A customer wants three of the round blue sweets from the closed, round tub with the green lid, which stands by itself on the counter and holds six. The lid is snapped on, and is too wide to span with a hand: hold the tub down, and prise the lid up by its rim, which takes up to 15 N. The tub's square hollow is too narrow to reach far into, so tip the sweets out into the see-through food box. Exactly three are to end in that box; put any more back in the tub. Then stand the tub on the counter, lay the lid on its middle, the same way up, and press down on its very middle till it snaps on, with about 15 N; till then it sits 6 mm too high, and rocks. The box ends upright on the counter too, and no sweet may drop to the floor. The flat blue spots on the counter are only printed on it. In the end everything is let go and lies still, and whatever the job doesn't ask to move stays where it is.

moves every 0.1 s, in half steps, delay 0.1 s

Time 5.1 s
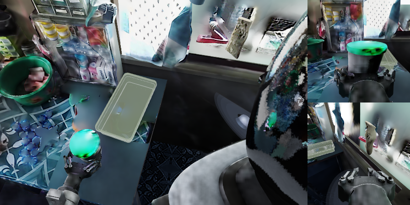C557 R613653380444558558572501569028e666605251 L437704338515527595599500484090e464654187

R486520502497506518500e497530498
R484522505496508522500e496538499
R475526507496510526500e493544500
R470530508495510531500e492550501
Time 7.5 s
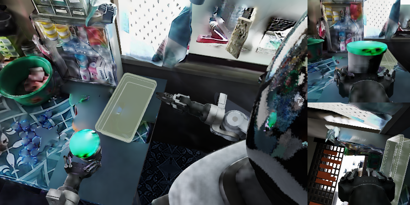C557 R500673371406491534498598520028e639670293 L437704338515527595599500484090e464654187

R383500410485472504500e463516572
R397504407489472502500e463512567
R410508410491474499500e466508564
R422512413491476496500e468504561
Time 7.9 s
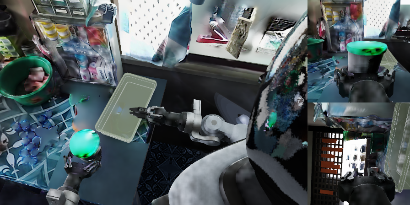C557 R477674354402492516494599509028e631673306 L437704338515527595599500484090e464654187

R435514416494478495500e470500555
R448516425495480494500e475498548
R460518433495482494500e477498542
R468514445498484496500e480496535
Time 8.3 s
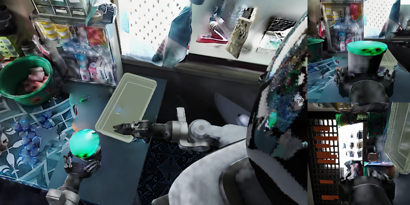C557 R465677339400497502497600502028e626673317 L437704338515527595599500484090e464654187

R477516456498488496500e484498528
R484512468498492496500e487498521
R490508480e493498512
R494502491e495500506
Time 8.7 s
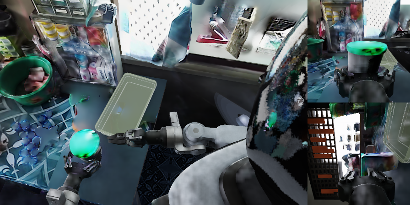C557 R462679331400500495500600500028e624673322 L437704338515527595599500484090e464654187

R498500496
hold
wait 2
R479500492
R461502486
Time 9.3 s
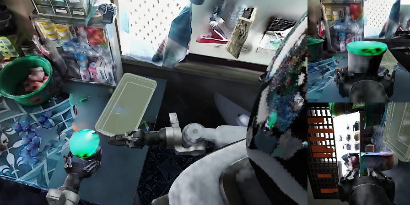C557 R461680330400500495500600500028e622673322 L437704338515527595599500484090e464654187

R459502488
R469502495
R484502501501498498473
R494502501501498498473
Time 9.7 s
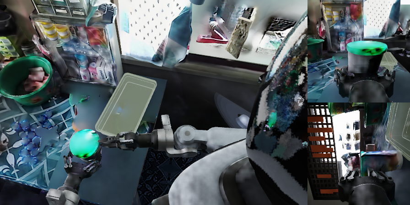C557 R454680329400500494500600500023e617675322 L437704338515527595599500484090e464654187

R498498499502500501483
R498498499500500500490
R498498499500500500490
R498498499500500500490
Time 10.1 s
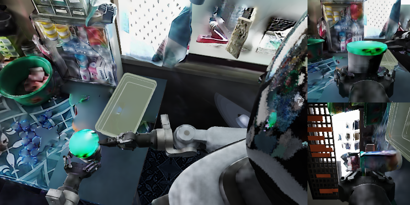C557 R454680329400500494500600501011e616675323 L437704338515527595599500485090e464654187

R498490499
R498480499
R500472500
R500466500
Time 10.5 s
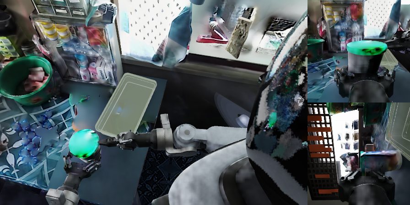C557 R454680329400502494502600501011e617675323 L437704338515527595599500484090e464654187

R522446501
R543428502501500506490
R568414505501500508490 L488504499
R585428505 L480500500
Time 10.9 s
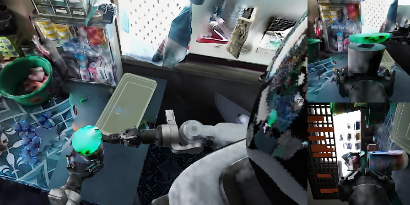C557 R460671329400501494501600501011e622672324 L439704338517527595598499483090e464654187

R556468501 L490500500
R518488499 L493500500
L494500501
hold
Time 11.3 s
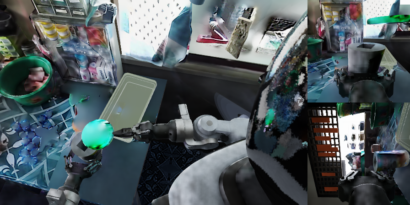C557 R468664330400500494499600501011e631667324 L438704338516527595599500484090e464654187

hold
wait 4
R508502503e509494501
R531508512498502499490e530480502
R563514526497504500490e558456502
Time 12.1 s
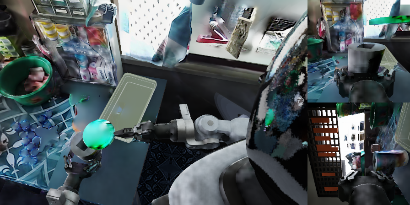C557 R470664330400500494500600501011e634665324 L437704338515527595599500484090e464654187

R592518537498508499490e582434500
R614520544500510497490e594412500
R627508546498510499490e598392498
R635500546500512497490e594376497
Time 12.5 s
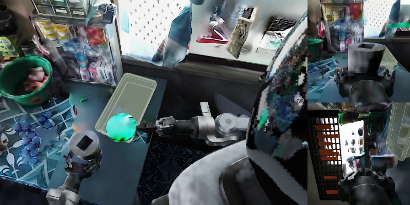C557 R490666338400499500499600499011e649651324 L437704338515527595599500484090e464654187

R631490544502512497490e582366496
R622480537501510498490e566366494
R609476530501508498490e550372492
R590476523502508497490e536388492
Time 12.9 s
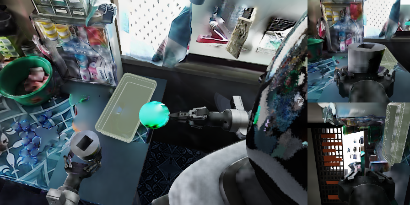C557 R516663347400499508499600499011e665626323 L437704338515527595599500484090e464654187

R567480517502506497490e522412494
R539484508e511446495
R515496503e504480498
hold
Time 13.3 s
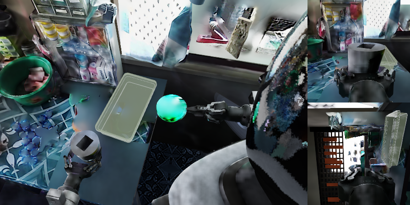C557 R527659350401500511500600500011e670610322 L437704338515527595599500484090e464654187

hold
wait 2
L499466509497502510490
L497434520495502524490
L502418534497504535490
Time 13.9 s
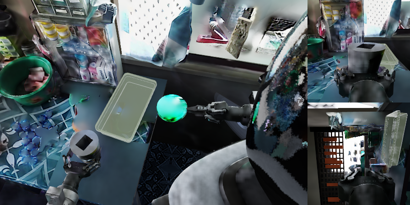C557 R528659350401500511500600500011e670609322 L436703339513531594599504485090e463653187

L509422541496506536490
L508438540496506536490
L507442542497504538490
L508458540496504536490
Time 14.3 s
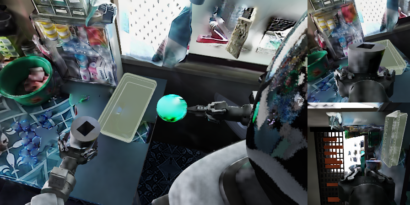C557 R528659350401500511500600500011e670609322 L433691345505539592594529482090e456650187

L511464540496504536490
L508474540494504538490
L511478540494504538490
L509482539496504536490
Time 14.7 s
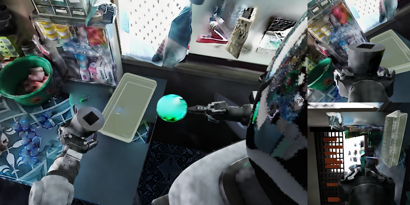C557 R528659350401500511500600500011e670609322 L432686353494545589582553478090e447650193

L509484539496504536490
L506486539494502538490
L508486540494502538490
L511486540494504535490
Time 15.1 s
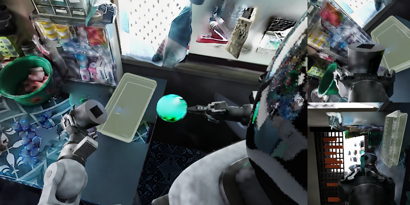C557 R528659350401500511500600500011e670609322 L431685360481547586564572474090e436650201

L507486538494504535490
L508488523497504520490e495522534
L507492520499502519490e509530529
L501494523498500523490
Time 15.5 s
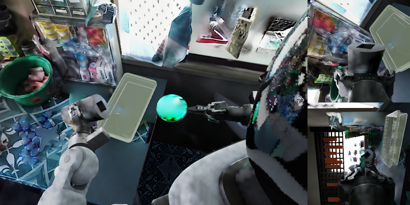C557 R528659350401500511500600500011e670609322 L431683365473546584547583470090e430653211

L503492527496502522490
L502496514498502513490e523532519
L503494512500500510490e528534513
L501496513499500512490
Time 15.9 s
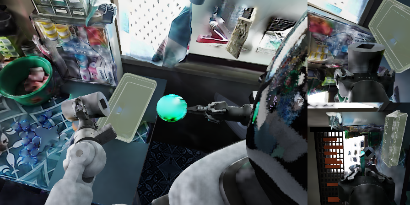C557 R528659350401500511500600500011e670609322 L431682369467544583536588468090e432658217

L499492514499500512490
L499494512497500510490e521524515
L502494511499500509490e528528513
L502492514500502510490
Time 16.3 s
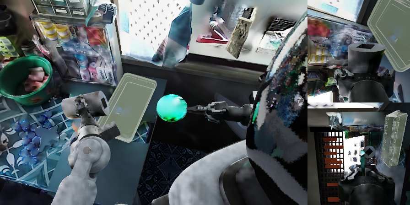C557 R528659350401500511500600500011e670609322 L431682371463544582529589465090e435662220

L502492511500502510490
L502494507e519516504
L500494503e523516499
L502496501
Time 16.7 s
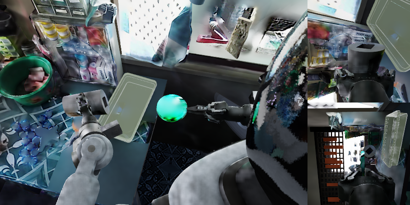C557 R528659350401500511500600500011e670609322 L431681373462542582524590465090e437665222

L499494502
L500494503
L500494500
L500494500
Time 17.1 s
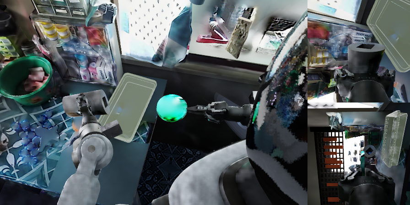C557 R528659350401500511500600500011e670609322 L431681373462542582524590465090e438665222

L502496501
L502496501
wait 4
L506512502498500513490
L510524503494500528490
L517540500489500532490e528524516
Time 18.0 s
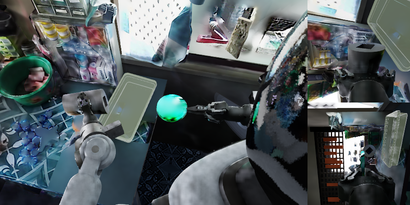C557 R528659350401500511500600500011e670609322 L432680373458539582517592465090e439666223

L514540501489500532490e543532512
L519524501491500533490
L519510501488500536490
L522500507490500537490e542530521
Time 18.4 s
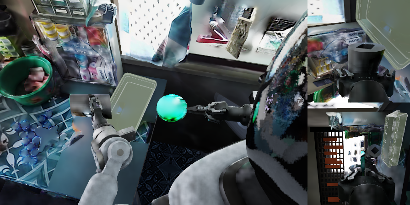C557 R528659350401500511500600500011e670609322 L435684374449532580493591459090e444671226

L525504506491500536490e566540511
L517518497493498517490
L496516495500498490490
L485508497504500478490e537508473
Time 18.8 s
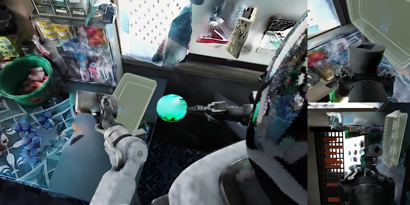C557 R528659350401500511500600500011e670609322 L439684375444526579478586455090e452675229

L481496496505500479490e552512469
L489498495505498486490
L489500495503498490490
L492506497503500485490e548512485
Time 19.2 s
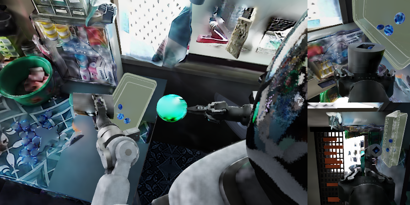C557 R528659350401500511500600500011e670609322 L436684374448531579489590457090e458677225

L490502497503500485490e561514485
L491506496503498482490
L491502496503498485490
L495500496503500492490
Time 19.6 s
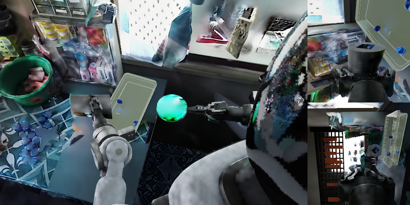C557 R528659350401500511500600500011e670609322 L434686374451535580499591459090e465678223

Le515502496
Le514504501
hold
hold
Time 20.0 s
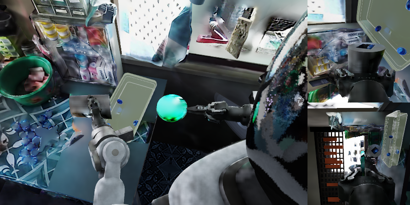C557 R528659350401500511500600500011e670609322 L434686373452535580501592460090e467679222

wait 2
L502498497503500485490
L503494492507500470490
L495486489508498466490
L495484486508498466490
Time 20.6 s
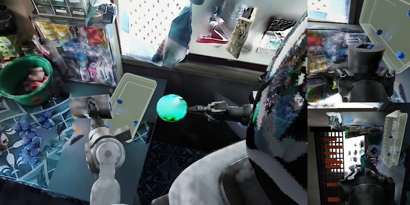C557 R528659350401500511500600500011e670609322 L435686372458540582515592463090e469678220

L497490480509500464490
L497496478509500464490
L493500472508498466490e501486468
L496500468508498466490e496482462
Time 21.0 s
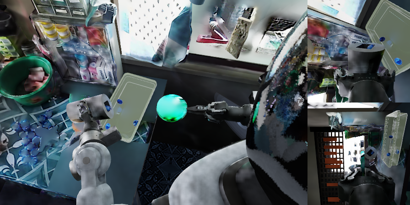C557 R528659350401500511500600500011e670609322 L434686369470545584540586468090e473678217

L492504464506498468490
L493504465508500466490
L494506464508500466490
L494508464508500466490e506480462
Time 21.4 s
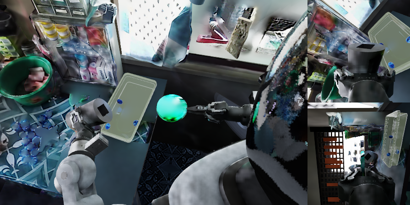C557 R528659350401500511500600500011e670609322 L434687362481546587561575474090e474675210

L494512464506500465490e498478462
L491512461505500466490
L493512462506500465490
L494514464507498463490
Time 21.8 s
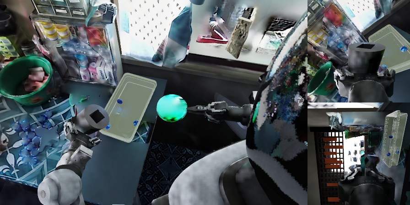C557 R528659350401500511500600500011e670609322 L434688355494544590578558477090e477672204

L494516464507498463490e501478468
L497518463506500465490e492474464
L497526463505500466490
L502528464506498465490
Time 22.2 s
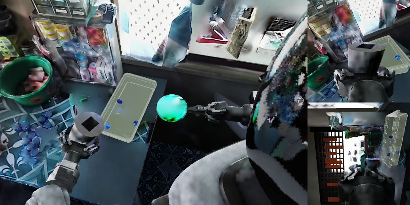C557 R528659350401500511500600500011e670609322 L434691348504539592591537480090e478668199

L503532465507498463490e508484479
L504534468509498464490e496480475
L501528478503500480490
L504526481500500483490
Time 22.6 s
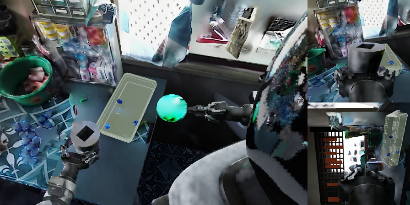C557 R528659350401500511500600500011e670609322 L435697341512532594598514483090e480666195

L507518483505500479490
L504524481504498481490e493488485
L502520484503498485490e483484483
L504512491501502491490
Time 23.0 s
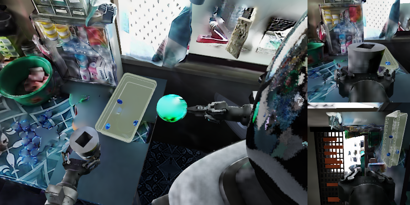C557 R528659350401500511500600500011e670609322 L437700339514528595599503484090e480665194

L502512497
L501510498
L503510500
L503510500e484490491
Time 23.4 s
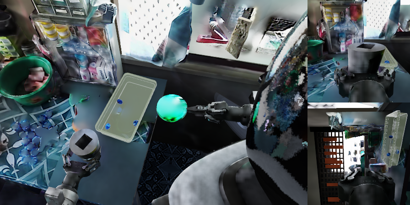C557 R528659350401500511500600500011e670609322 L437702338515527595599501484090e479664193

L503510500e483488490
L502512497
L502508497
L501504498
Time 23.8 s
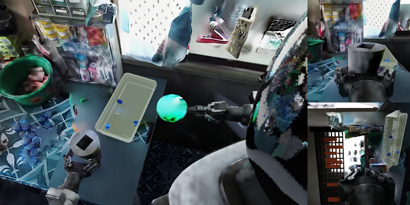C557 R528659350401500511500600500011e670610322 L437704338515527595599501484090e477663192

hold
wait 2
R496504502e499508502
R482514504500502500490e495530504
R461528506499504502490e484560508
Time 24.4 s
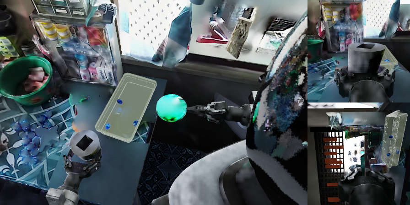C557 R526660350401500511500600500011e668614322 L437704338516527595599500484090e476663192

R438538507e472590514
R416544503498500503490e457608521
R395544498496498505490e440620528
R373542484496494502490e421624534
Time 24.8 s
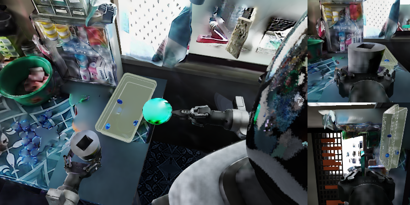C557 R513668351401499512499600499011e662630325 L437704338516527595599500484090e476663192

R357536472497492500490e402618540
R346522460499490502490e388608545
R344514446502486501490e378594545
R350504438504484501490e375576542
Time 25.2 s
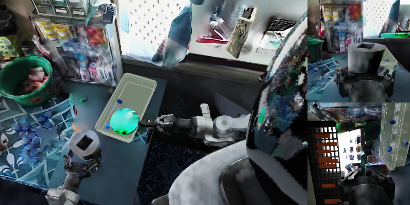C557 R483675344400499506499600497011e643652333 L437704338516527595599500484090e476663192

R366498437504486501490e381556537
R389494439504486498490e399538530
R418494450504488498490e422524522
R451492472504494501490e452512515
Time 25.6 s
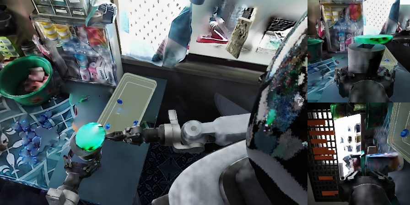C557 R458674331400500496500600499011e621664340 L437704338516527595599500484090e476663192

R481500489e481504506
R497504498
hold
hold
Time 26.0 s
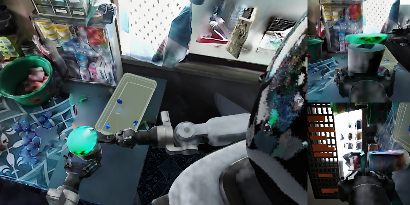C557 R454674329400499494499600501011e616665341 L437704338516527595599500484090e476663192

hold
R500508500
R502516501
R503520500
R502522497
R501514496498500499514
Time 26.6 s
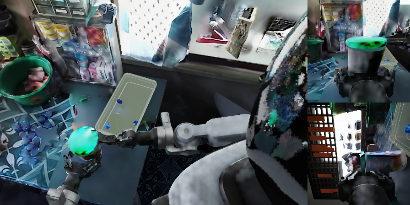C557 R454677329400499494499600501011e616665341 L437704338516527595599500484090e476663192

R501506496498500499512
R500500497500500500510
hold
hold
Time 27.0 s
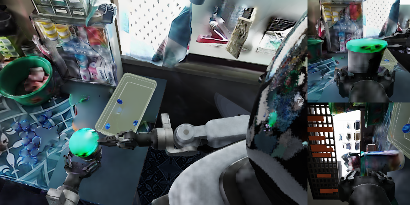C557 R454678329400500494500600501022e616665340 L437704338516527595599500484090e476663192

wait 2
R518500499
R536500502
R525486503500500483478
R504468501502498467478
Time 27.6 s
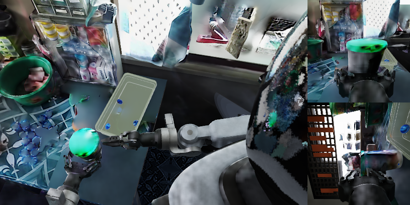C557 R458679329400503495503600501018e619664341 L437704338516527595599500484090e476663192

R490438500504498468487
R486446502504500468500
R478464496504498468500
R470474498505498469500
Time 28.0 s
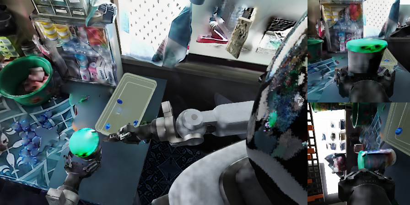C557 R455673329405531494531595501000e615658349 L437704338516527595599500484089e476663192

R467484501505500466500
R466486500505500466500
R447488498505498469500
R430496501504500471500
